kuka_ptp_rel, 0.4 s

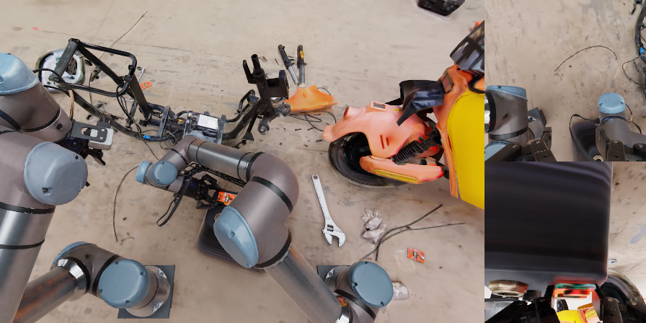R joints 142 -41 71 -67 -118 161, 325 93 238, -7 -85 -53, 100 -8 0, 49. L joints 70 -128 102 -65 -90 -266, 229 390 611, 0 0 -100, 92 -40 0, 57. Camera -91 31 1201, 51 -2 -86, 0 -100 2

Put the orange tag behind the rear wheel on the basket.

R: GRIP(9.8)
L: GRIP(57.5)
